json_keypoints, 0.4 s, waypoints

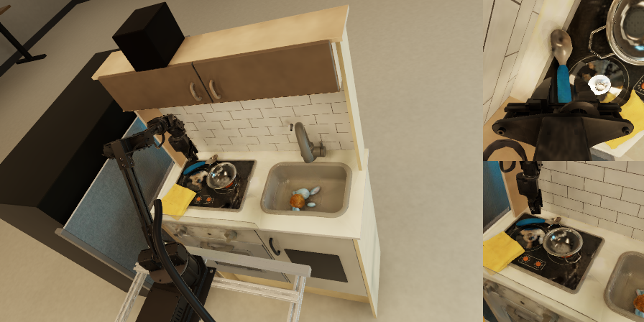R 384 150 134, 2 2 -100, -89 -46 -2, 27. Camera -192 -502 840, 55 46 -70, 30 -89 -35
{"arm": {"points": [381.5, 148.3, 254.4, 404.5, 161.1, 135.0, 362.8, 139.5, 133.9]}}

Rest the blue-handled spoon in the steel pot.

{"arm": {"points": [389.3, 144.0, 245.3, 409.9, 158.2, 125.5, 369.7, 132.0, 125.1]}}
